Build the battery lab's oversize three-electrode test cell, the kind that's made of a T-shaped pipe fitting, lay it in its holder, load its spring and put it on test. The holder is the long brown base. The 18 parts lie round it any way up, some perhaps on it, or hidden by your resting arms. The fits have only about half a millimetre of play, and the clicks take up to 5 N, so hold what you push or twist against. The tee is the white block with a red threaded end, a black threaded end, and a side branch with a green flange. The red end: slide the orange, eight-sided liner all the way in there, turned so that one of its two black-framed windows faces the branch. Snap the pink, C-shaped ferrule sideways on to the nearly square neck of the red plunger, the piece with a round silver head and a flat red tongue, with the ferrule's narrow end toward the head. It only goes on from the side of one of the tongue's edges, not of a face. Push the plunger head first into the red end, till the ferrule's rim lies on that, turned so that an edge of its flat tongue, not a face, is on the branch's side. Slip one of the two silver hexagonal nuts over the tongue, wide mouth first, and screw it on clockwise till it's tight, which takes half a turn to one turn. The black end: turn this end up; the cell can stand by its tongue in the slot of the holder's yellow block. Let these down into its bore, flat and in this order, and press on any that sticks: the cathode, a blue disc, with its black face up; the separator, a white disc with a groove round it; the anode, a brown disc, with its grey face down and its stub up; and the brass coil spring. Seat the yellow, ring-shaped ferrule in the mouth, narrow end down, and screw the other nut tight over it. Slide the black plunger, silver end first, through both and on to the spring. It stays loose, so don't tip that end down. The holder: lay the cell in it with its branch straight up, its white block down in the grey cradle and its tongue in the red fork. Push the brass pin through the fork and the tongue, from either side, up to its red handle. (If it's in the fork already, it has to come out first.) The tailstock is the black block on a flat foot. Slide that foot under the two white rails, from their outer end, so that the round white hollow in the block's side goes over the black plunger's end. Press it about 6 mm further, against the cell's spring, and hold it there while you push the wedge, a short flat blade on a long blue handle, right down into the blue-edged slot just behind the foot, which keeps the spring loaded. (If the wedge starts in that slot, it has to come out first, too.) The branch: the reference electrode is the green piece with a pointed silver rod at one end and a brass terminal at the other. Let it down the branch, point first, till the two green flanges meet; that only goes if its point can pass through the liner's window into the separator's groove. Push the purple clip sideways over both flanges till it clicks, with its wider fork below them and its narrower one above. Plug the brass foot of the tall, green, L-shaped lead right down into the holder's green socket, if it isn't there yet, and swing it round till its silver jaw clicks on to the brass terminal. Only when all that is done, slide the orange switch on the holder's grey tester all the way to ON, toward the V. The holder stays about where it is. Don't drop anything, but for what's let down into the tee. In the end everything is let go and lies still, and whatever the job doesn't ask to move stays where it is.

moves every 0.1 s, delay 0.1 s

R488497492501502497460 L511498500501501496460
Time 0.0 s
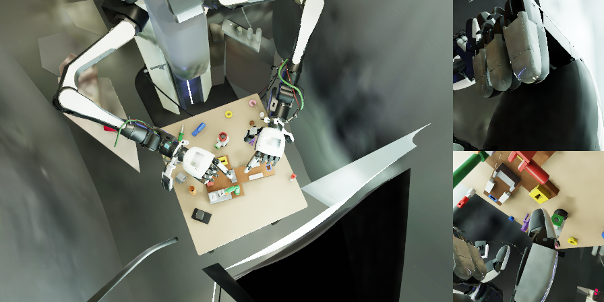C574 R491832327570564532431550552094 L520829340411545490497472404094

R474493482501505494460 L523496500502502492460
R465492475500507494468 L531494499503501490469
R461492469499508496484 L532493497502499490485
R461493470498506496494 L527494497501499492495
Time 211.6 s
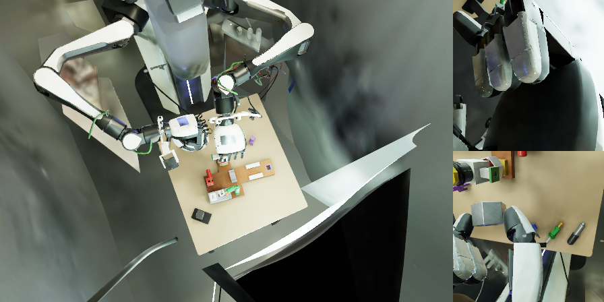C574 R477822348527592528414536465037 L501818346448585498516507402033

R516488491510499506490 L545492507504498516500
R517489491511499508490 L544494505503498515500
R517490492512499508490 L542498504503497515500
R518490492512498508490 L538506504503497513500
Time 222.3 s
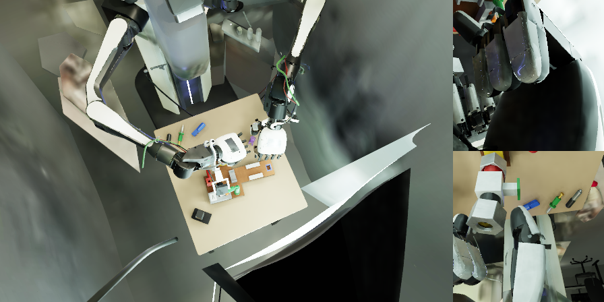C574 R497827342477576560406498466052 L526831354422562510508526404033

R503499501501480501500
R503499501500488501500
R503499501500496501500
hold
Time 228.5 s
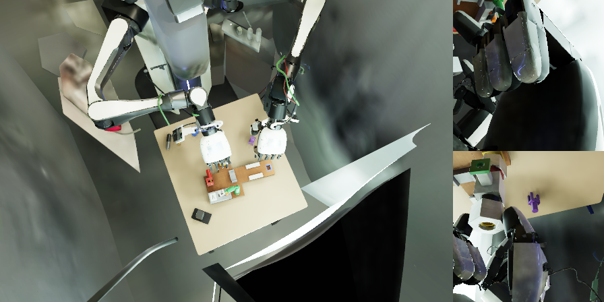C574 R497828342564576513482499598037 L526831354422562510508526404034

R500500500499492500519
R500500500498484500512
R499500499499481500508
R497500497499481501506
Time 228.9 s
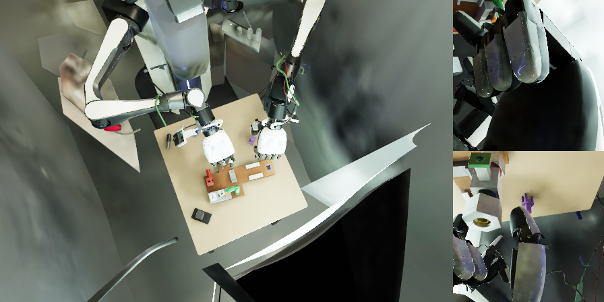C574 R498828343561576521467500594052 L526831354422562510508526404034

R497499496500481501505
R497499498500481500505
R498499497500482500505
R497499496500482500500
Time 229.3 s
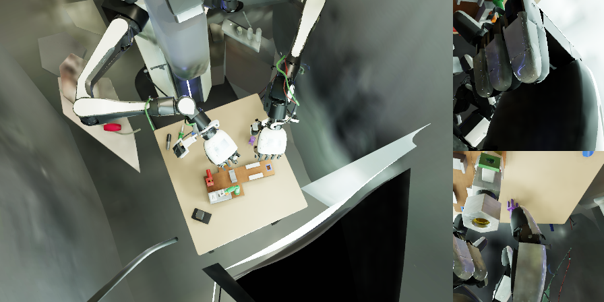C574 R498828343550578537441500581054 L526831354422562510508526404034

R498499496500482500500
R499498496500482500500
R500497496500483499500
R501497496500483499500
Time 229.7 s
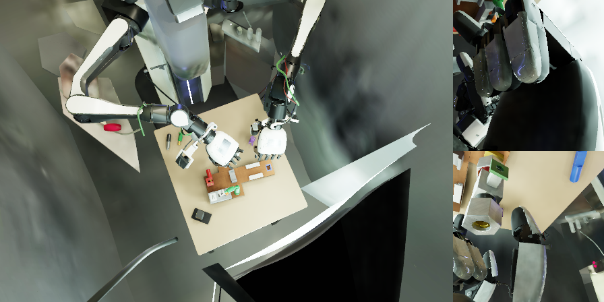C574 R497829343536580548421498562054 L526831354422562510508526404034

R500497496500482499500
R501497496501482499500
R502496496501483498500
R502497496501484498500
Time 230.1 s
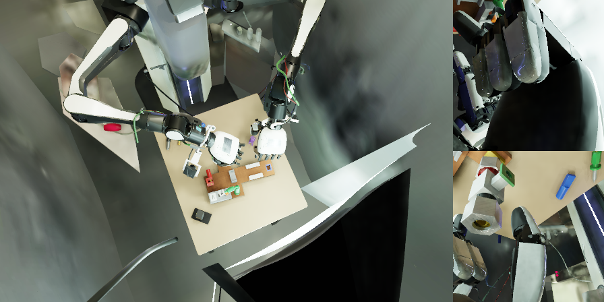C574 R497829343519581555407498536054 L526831354422562510508526404034

R501497496501484499500
R501498497501484500500
R501499499501483500500
R501499500501482500500
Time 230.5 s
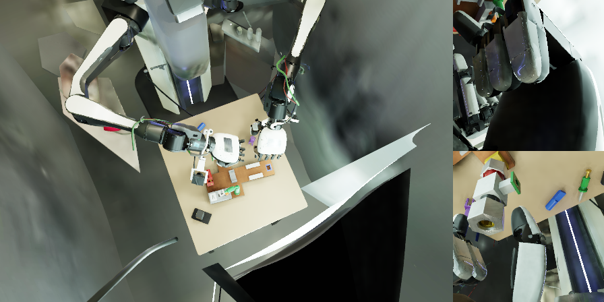C574 R497828342506582557401500512054 L526831354422562510508526404034

R501500499501481501500
R501499499502481501500
R502499500502481501500
R503499501501481500500
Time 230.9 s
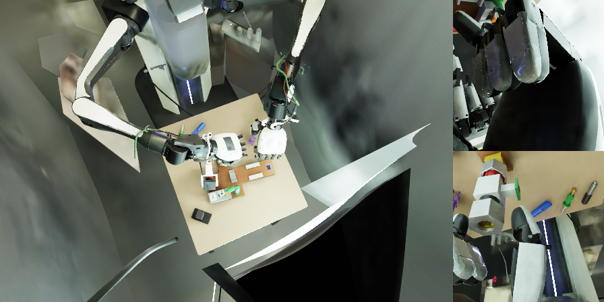C574 R497828342490581557401499485054 L526831354422562510508526404034

R503499501501480500500
R502499501501480501500
R502499500501480501500
R503498501501480500500
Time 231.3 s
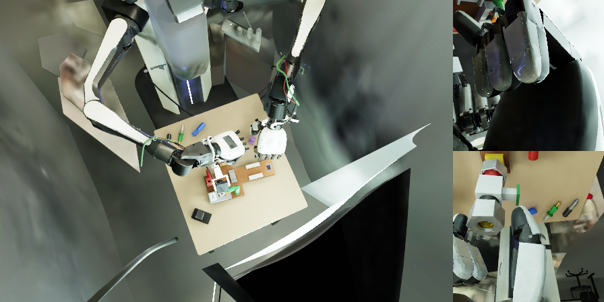C574 R497828342475581553409499458054 L526831354422562510508526404034

R504498501501480500500
R504499501501480500500
R504499501501488500500
R503499502501496501500
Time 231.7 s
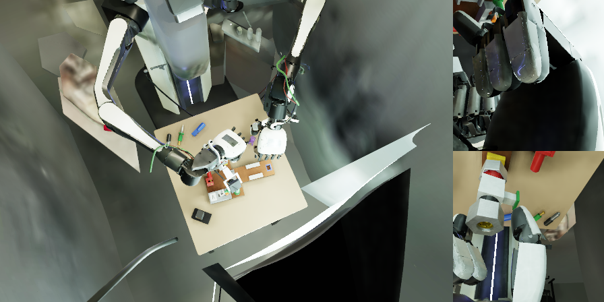C574 R497828342462581545423499436054 L526831354422562510508526404034

R502499502
hold
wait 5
R499500499500500499496
R498500498
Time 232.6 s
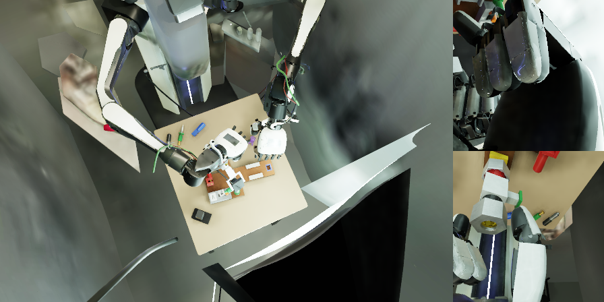C574 R498828342461581544424499435054 L526831354422562510508526404034

R498500499500500499470
R499500500500500500471
R499501499501501500481
R500501499500500500493
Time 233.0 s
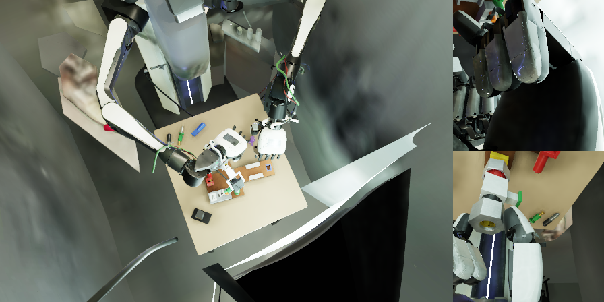C574 R498828342461581544424500434036 L526831354422562510508526404034

R500500500500500500493
R500500500500500500493
R499501499500509500490
R499502499500517500490
R498501499500520500490
R497501499499521500490
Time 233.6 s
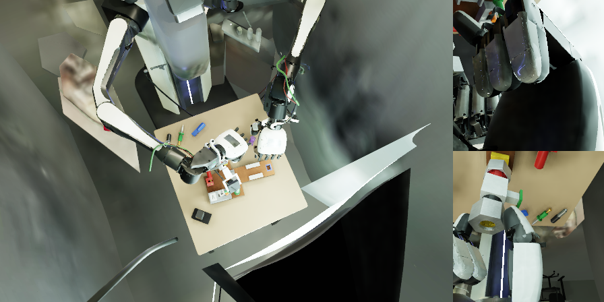C574 R498828342468580550416500446036 L526831354422562510508526404034

R497501499499521499490
R497500499499520499490
R497500499499520500490
R497500499499520500490
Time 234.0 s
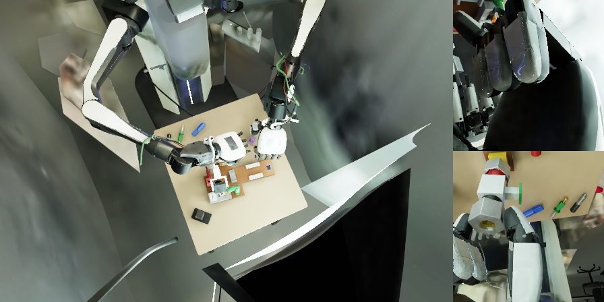C574 R498828342483580557404500472036 L526831354422562510508526404034

R498500499499520499490
R498500499499521499490
R498501500499521499490
R498501500498519499490
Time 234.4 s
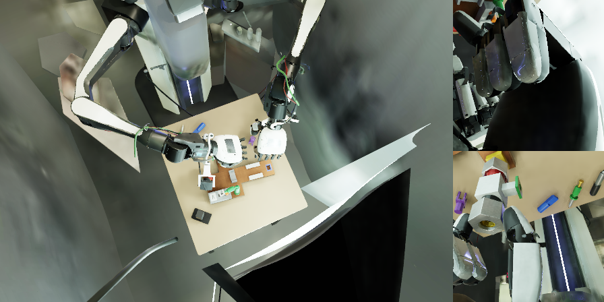C574 R498828341501580560400499502036 L526831354422562510508526404034

R499500500498519499490
R499500500498519500490
R499500501498518500490
R499501502497517500490
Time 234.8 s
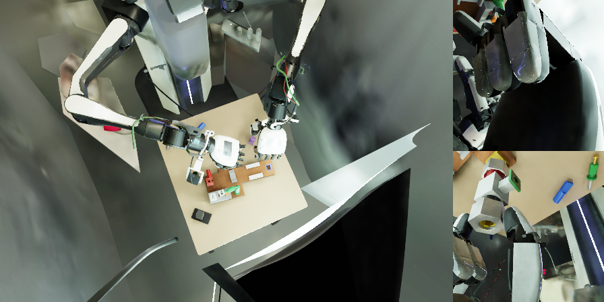C574 R498828341517579558404499529036 L526831354422562510508526404034

R500501503497515500490
R501501504497513500490
R500502503498511501490
R500502503499510501490
